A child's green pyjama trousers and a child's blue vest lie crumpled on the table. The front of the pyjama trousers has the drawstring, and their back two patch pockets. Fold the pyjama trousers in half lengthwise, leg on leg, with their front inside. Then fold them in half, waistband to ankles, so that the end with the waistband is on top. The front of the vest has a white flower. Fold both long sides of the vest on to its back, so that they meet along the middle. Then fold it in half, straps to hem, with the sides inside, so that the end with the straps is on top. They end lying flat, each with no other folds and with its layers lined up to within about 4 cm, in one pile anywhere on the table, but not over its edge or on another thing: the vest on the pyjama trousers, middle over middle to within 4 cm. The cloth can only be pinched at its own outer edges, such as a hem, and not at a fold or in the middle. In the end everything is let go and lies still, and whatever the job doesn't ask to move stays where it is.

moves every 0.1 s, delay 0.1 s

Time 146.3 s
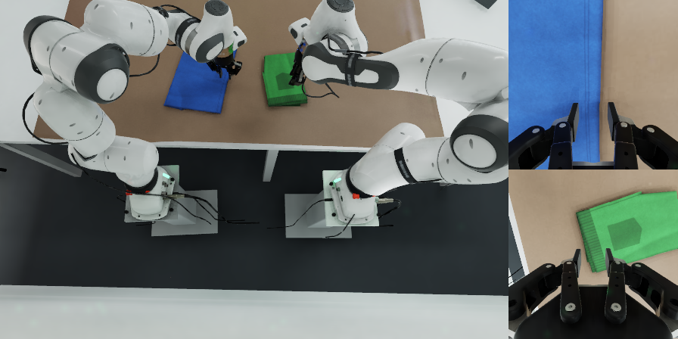C574 R536724397479598503513500599036e619619307 L473755419499600501598501481036e412624341

L501511502
L501510501
L502508500
L502504499
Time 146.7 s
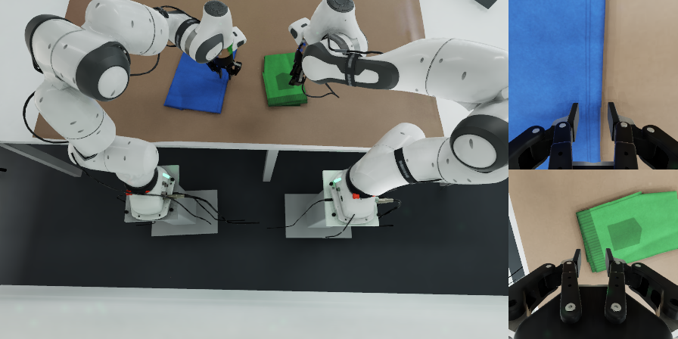C574 R536724397479598503513500599036e619619307 L473757420500600501598500482036e412625343

L502501499
L502498500
L501497500
L500497501
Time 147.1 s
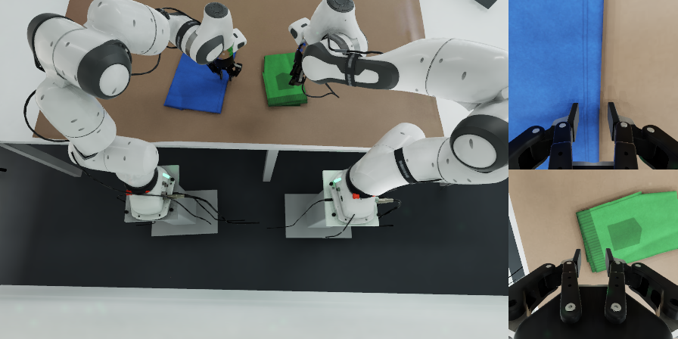C574 R536724397479598503513500599036e619619307 L474758420500600500598500481036e412625344

L500497501
L499497501
L499497501
L499497501
L499497500
L499498499
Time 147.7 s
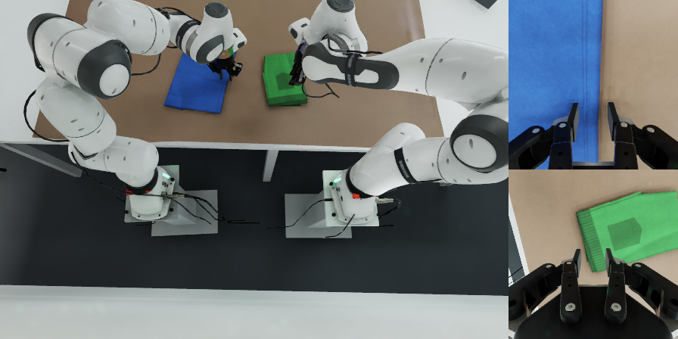C574 R536724397479598503513500599036e619619307 L474758420500600500598500482036e412625344

L499498499
L499498499
L499498499500501501464
L499499499500501501464
L499499498500500501464
